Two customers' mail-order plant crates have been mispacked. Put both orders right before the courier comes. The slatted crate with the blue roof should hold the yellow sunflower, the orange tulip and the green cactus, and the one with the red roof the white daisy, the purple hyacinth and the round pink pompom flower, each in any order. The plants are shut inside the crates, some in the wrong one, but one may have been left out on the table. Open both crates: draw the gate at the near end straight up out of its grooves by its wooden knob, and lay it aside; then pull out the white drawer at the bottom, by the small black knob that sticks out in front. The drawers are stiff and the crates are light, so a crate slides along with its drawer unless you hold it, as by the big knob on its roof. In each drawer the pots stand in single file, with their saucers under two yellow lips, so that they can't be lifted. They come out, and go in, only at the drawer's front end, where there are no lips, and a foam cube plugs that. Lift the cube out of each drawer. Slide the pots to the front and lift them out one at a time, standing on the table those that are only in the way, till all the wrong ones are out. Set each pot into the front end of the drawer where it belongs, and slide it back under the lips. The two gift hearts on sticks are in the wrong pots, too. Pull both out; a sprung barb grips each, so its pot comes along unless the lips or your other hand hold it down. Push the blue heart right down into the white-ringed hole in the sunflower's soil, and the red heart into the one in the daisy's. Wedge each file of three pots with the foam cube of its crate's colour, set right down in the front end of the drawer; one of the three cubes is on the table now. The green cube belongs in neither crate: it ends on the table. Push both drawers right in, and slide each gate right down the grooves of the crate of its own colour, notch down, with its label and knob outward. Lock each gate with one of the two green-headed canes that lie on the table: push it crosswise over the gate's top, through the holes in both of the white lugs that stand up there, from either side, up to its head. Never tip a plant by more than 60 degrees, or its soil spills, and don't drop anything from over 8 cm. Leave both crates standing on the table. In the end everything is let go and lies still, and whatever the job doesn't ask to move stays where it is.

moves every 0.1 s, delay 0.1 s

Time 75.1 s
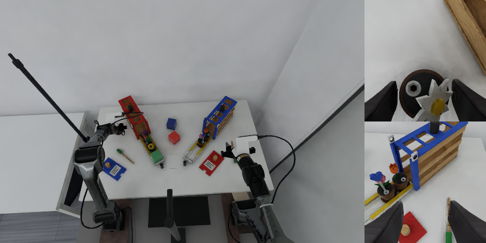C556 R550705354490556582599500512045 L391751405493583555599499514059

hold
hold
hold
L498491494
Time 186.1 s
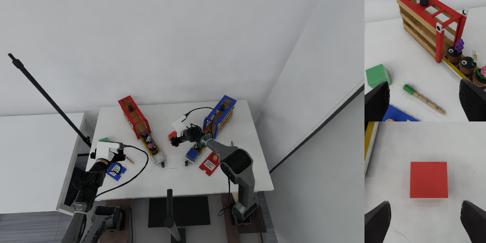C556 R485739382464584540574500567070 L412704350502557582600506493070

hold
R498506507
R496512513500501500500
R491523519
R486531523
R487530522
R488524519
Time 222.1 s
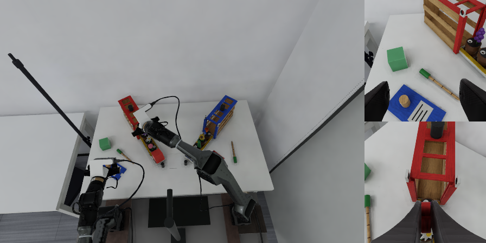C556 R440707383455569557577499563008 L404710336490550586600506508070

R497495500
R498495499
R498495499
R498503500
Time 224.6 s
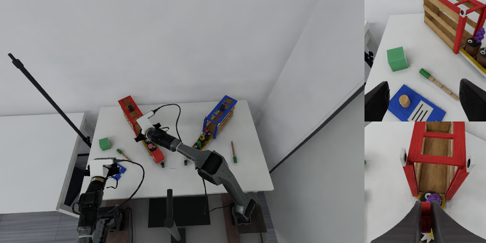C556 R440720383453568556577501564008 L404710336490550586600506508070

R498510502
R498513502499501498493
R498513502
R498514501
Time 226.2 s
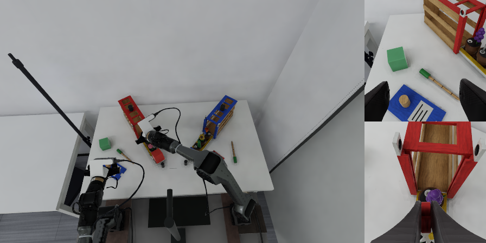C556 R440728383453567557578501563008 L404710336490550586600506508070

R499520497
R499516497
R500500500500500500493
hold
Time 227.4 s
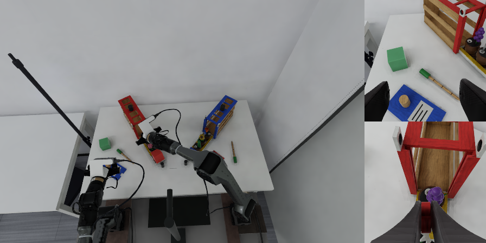C556 R440729383452566558577501563008 L404710336490550586600506508070

R500513499
R500514499
R500514499
R500514499
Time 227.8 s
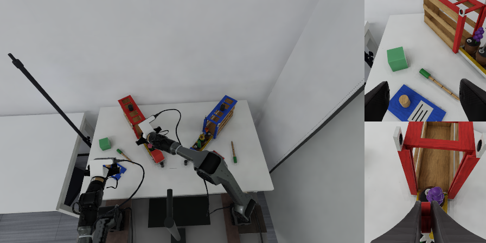C556 R440729383451565558577501563008 L404710336490550586600506508070

R500514499
R500513499
R500513499
R500513499
R500515499
R500517499
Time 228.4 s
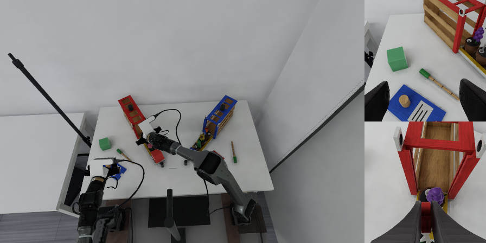C556 R439729383451565558577501563008 L404710336490550586600506508070

R500520499
R501522499
R501522498
R502521498497500498493
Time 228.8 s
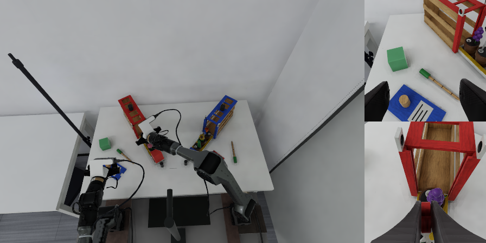C556 R439729384450563559577501564008 L404710336490550586600506508070

R502521498497501497493
R502521498497501497493
R502521497497501497493
R502521497497500497493
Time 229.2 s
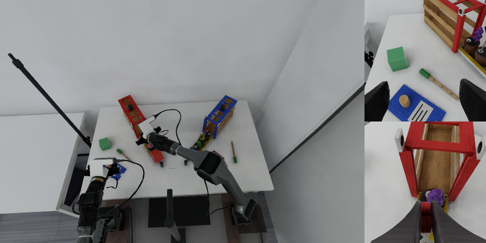C556 R439729384450563559577501564008 L404710336490550586600506508070

R502521497497500497493
R502521497496500497493
R502524497496501497493
R502527497496501497493
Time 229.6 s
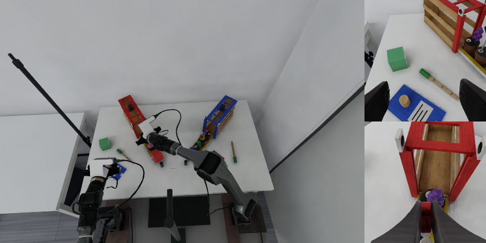C556 R439729384449563559577501564008 L404710336490550586600506508070

R502530497496501497493
R502530497496501496493
R503529497496501496493
R503529497496501496493
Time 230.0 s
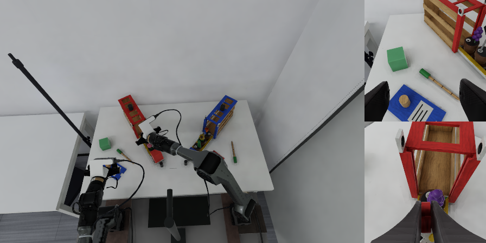C556 R439729384449562560577501564008 L404710336490550586600506508070

R503529497496501496493
R503529496495501496493
R504529496495501495493
R504529496495501495493
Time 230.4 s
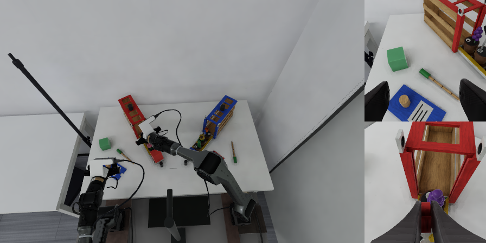C556 R438729384449561560577501564008 L404710336490550586600506508070

R503529496495501495493
R504529496495501496493
R504530498494501495493
R505531500493502494493
R504531501492502493493
R504532501491502492493
R504528500491502492493
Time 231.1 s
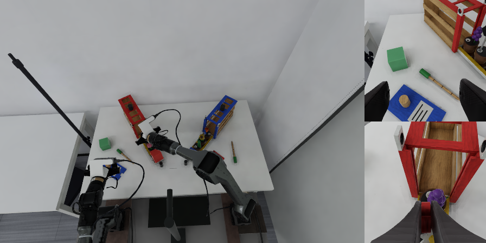C556 R438730385449563559576502564008 L404710336490550586600506508070

R505529499491502492493
R505529498492502493493
R506529497493502494493
R506529497494501494493
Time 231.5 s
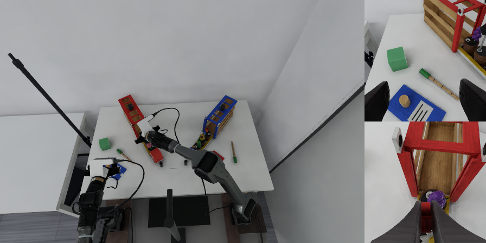C556 R437730386451566557577502564008 L404710336490550586600506508070

R506529496494501494493
R506529496494501494493
R506529496494502494493
R507528496494502494493
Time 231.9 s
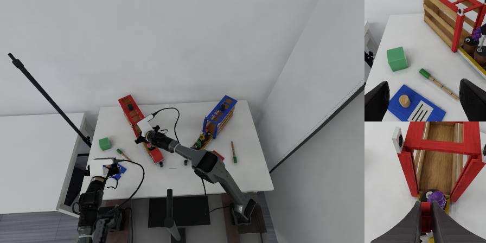C556 R437730386451566557576502564008 L404710336490550586600506508070

R507529496494502494493
R506529496494502494515 L500500500500500500491
R506529496494502494515 L500500500501500500491
R507528496494502494512 L500500500500500500494
R504508497497501498500
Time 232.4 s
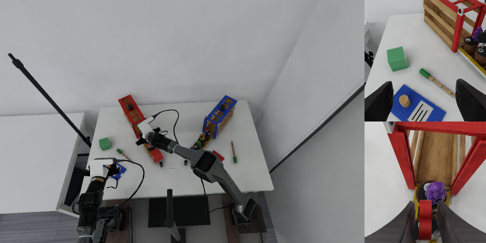C556 R438736386454569555577501564021 L404711336490550586600506508062

R503506496497501498500
R503506496497501498500
R504506496498501498500
R505497493499500499500 L502495509499501500500
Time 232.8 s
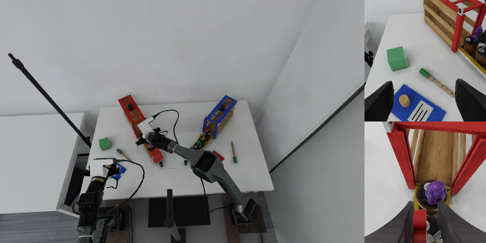C556 R438736386454570555577501564022 L404711336490550586600506508061

R505488489500499500500 L504490517498502499500
R508472484501498502500 L508481535496503498500
R509457480503498505500 L511473548496504498500
R514445469504494515500 L516472564495504498500
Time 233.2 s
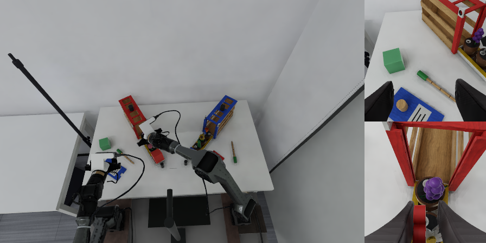C556 R441735383455571554577501563022 L405709343493555583600506505061

R517436461505491525500 L518473572495504498500
R513438446509489534500 L518478578495503498500
R510443439512490538500 L517481579496503498500
R519460440516496536500 L516485579497503498500
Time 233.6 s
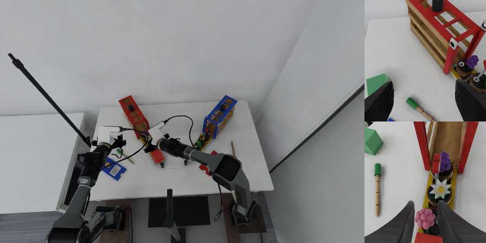C556 R451725367439563548571516569022 L410704368498563577600504500061

R528473445518502532500 L515487578498503498500
R533497461519507521500 L514493574498503498500
R534516474518510511500 L512496571498502498500
R525534483516508500500 L511497560499502498500
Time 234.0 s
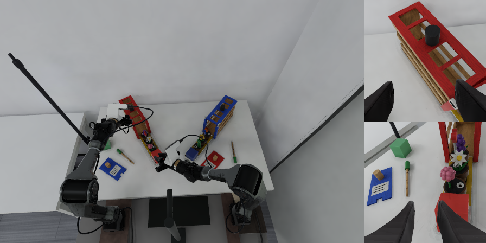C556 R462726346426542553565526571022 L413707397501569573600503496061

R517544487514506493500 L510496550500502497500
R513544490512503490500 L508489533502502497500
R512538492512502490500 L507482521503502498500
R509524496512501493500 L504473507504501498500
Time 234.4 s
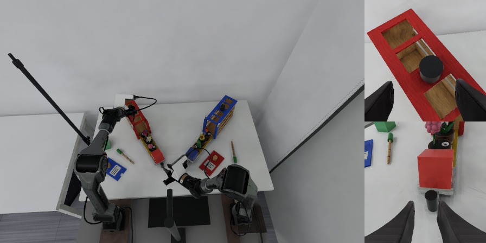C556 R471744340434546559571512570022 L415717415503573568600501494061

R506513499511501496500 L502466499505501498500
R501501503510501499500 L502463494506500498500
R497494505508500502500 L501462493506500498500
R495491506507500503500 L501462493506500498500
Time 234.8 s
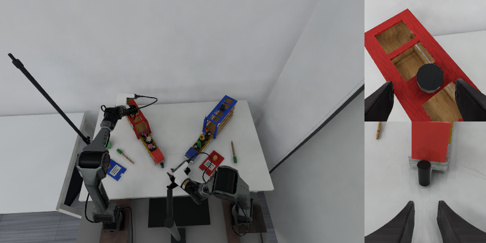C556 R475751337438548562571503570022 L415719417504574567600501494061

R495491506507500504500 L501462493506500498500
R495491506507500504500 L501464494506500499500
R494491506506500504500 L500470496506500499500
R495491505505500503500 L500481498504500500500
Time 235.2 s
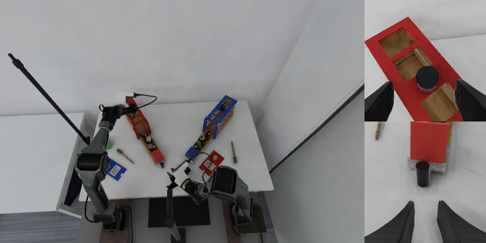C556 R475751338438546563572501570022 L416713416505572569600500493061

R495492503504500503500 L500492499
R496494502503500502500
R496496501
R497497501
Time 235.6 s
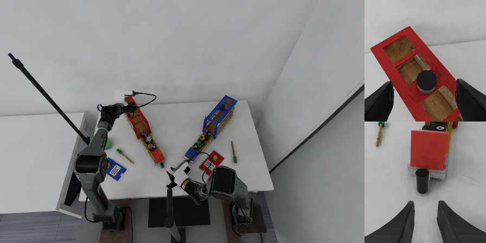C556 R474750339437543564572501570022 L416709416505570571600500493061

hold
hold
hold
hold
R503492500496500502540
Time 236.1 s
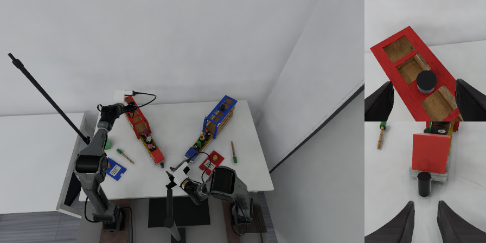C556 R473749339436542565571500570022 L416709416505570571600499494061

R505483500492500504540
R507472498486499507536
R508468494482498507516
R506469491478495504505
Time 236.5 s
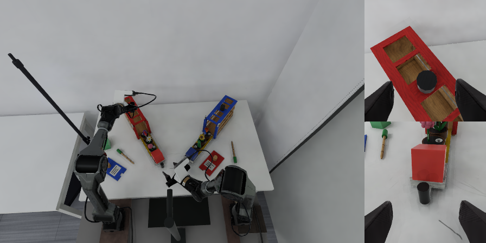C556 R474742339434544562572511569069 L416709416505570571600500494061

R503473489475494500500
R496480492475493493500
R493487496476493488500
R492495505478495481500
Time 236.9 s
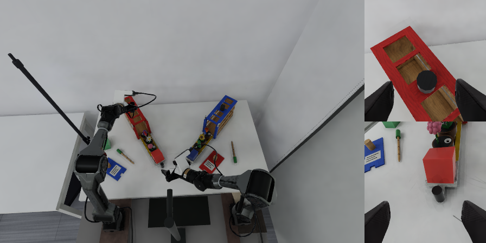C556 R473733337432558545569529567071 L416709416505570571600500494061

R494500511479497476500
R494504522481501471500
R496507529482504468500
R494508532486506469500
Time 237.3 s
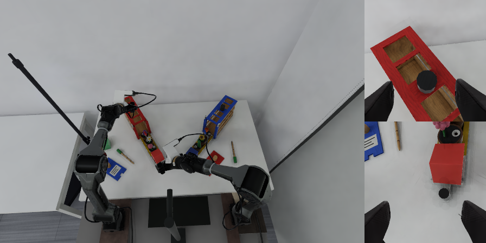C556 R467729342446579529573526564071 L416709416505570571600500494061

R493507532489507470500
R494509527493507474500
R496509521495507478500
R502507512496505483500
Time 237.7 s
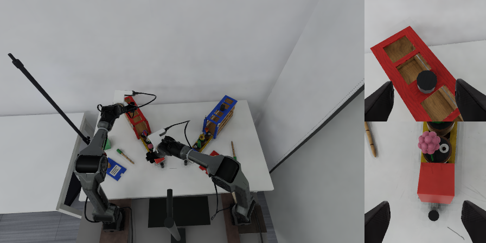C556 R459731353470592524581511558071 L416709416505570571600500494061

R506504506497504486500
R511499500498503490500
R514496498498503492500
R515494496499502494500
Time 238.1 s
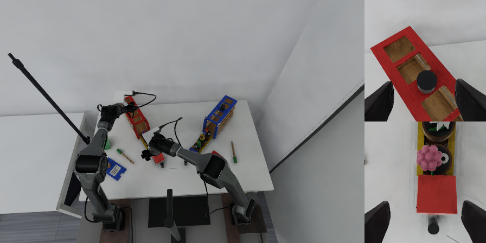C556 R455734356480595523583504555071 L416709416505570571600500494061

R516494496499502494500
R516494496499502494500
R516494496499502494500
R514494496499501495500
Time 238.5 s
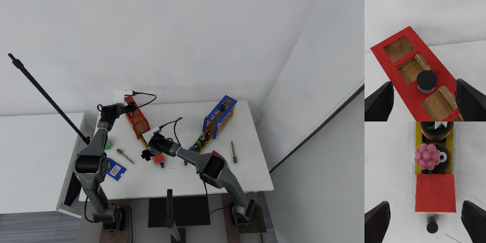C556 R456735356482596523584502555071 L416709416505570571600500494061

R510493497499501497500
R506494498
R503498499
hold
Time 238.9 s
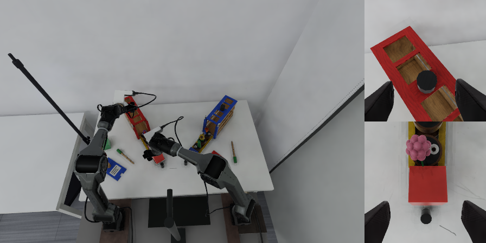C556 R459733355485596523584500554071 L416709416505570571600500494061

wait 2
R500508503
R500516506500502500500
R498528509
R496538512
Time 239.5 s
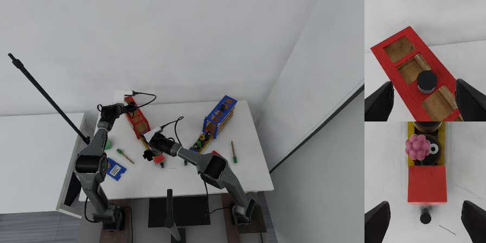C556 R459734356485596523584500554071 L416709416505570571600500494061

R496540512
R497536510
R498529509
R498525508
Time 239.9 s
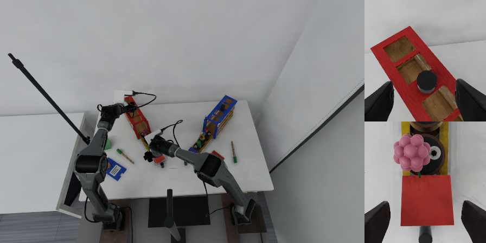C556 R458744358486596523585500553071 L416709416505570571600500494061

R499518506
R500512504
R501508503
R501507503
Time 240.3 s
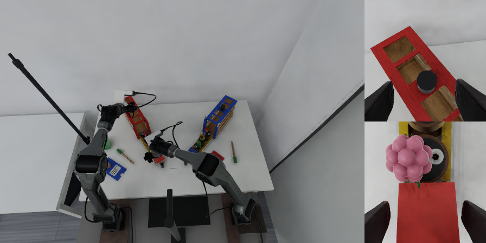C556 R457748359486596523585500553071 L416709416505570571600500494061

R501507503
R501507503
R501506502
R501504501
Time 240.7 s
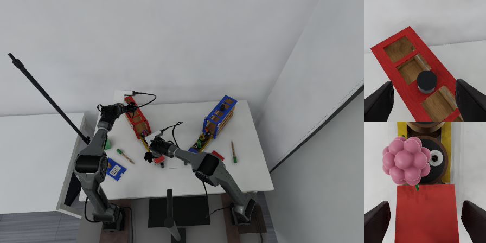C556 R457749359486596523585500553071 L416709416505570571600500494061

hold
hold
hold
R500500500500500500473
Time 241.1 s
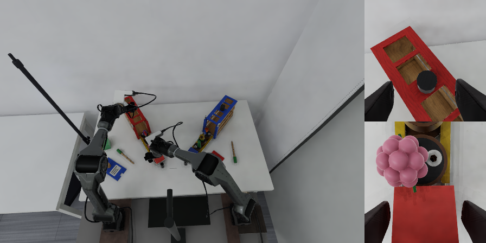C556 R457749360486596523585500552071 L416709416505570571600500494061

R500500500500500500473
R500500500500500500485
hold
hold
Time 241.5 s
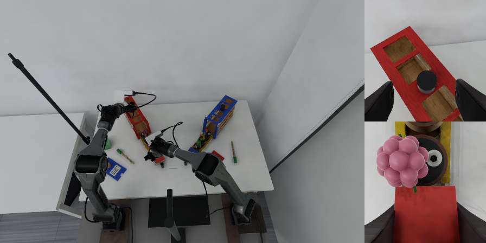C556 R457749360486596523585500552045 L416709416505570571600500494061

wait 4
R500493499501500502500
R499486498503500503500
R500482496508500505500
R500479494512500507500
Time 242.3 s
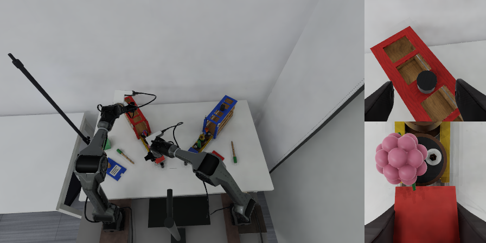C556 R458749360485596524585500552045 L416709416505570571600500494061

R498480490515499510500
R495482487515497511500
R493489493511497509500
R492496500508498506500
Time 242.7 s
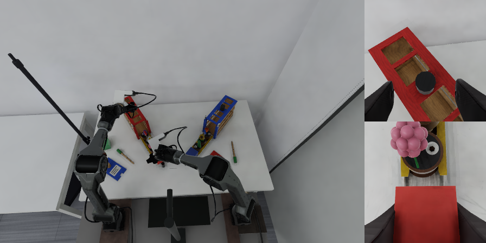C556 R459745357478590537585500552045 L416709416505570571600500494061

R493497503504499504500
R494496502503499503500
R495496500502498502500
R496496500
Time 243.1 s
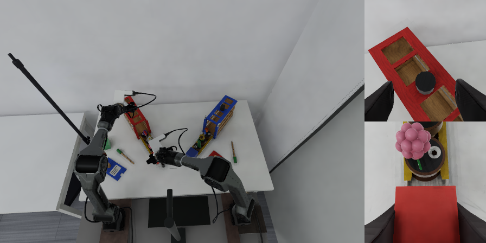C556 R459745357474588540585501552045 L416709416505570571600500494061

R496496499
R495495500
R496496500
R497496499
